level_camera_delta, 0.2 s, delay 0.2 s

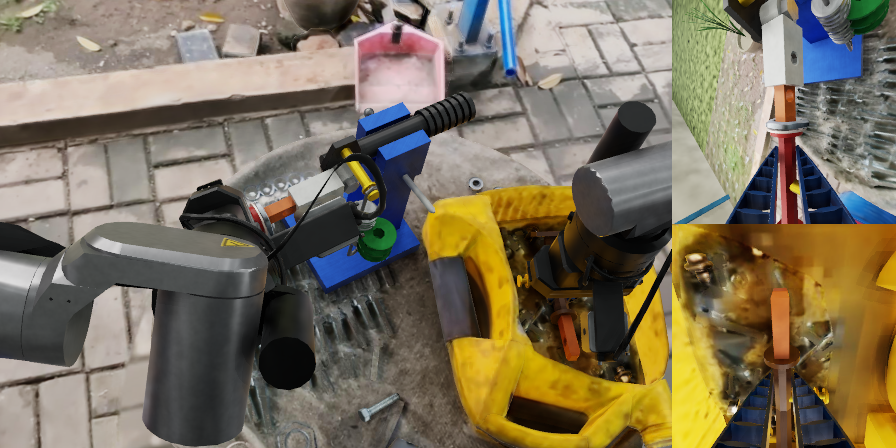R 334 830 387, 5 100 4, -100 5 -4, 16. L -50 662 366, 2 73 69, 41 62 -67, 16. Camera 849, 6 87 50, 100 -7 0

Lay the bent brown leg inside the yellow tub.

R500498501500500500514 L516500508500500500484
